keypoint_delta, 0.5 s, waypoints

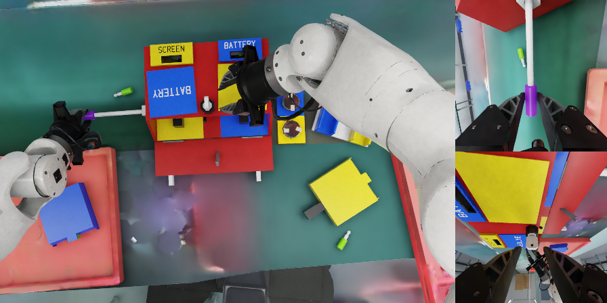R -49 684 174, -66 75 -6, 8 0 -100, 41. L -383 806 160, 1 82 57, 4 57 -82, 21. Camera 868, -5 99 9, 100 5 0

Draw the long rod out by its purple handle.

R500500500499500505500500496 L429500497498493510499505493
